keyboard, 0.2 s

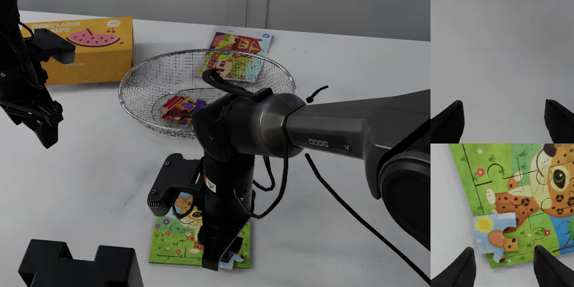R 15 572 345, 0 100 -1, 28 1 96, 49. L -273 515 504, 0 100 -1, 76 -1 -65, 69. Camera 616, 0 74 67, 100 0 0

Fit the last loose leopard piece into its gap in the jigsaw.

R> f2 s4 q1
